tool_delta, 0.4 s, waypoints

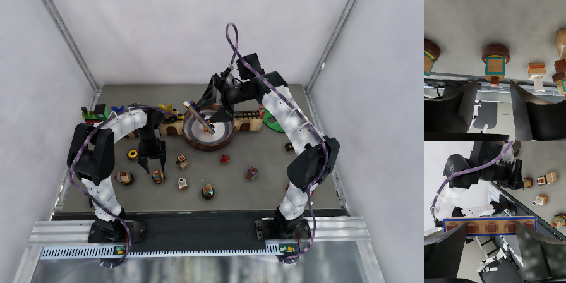R -14 580 492, -86 51 9, 51 86 1, 78. L -216 831 408, 5 96 -27, 98 0 19, 50. Camera 902, 1 84 54, 100 -2 0

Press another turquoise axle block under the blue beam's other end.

R500500500500500500459 L507503523498503499501
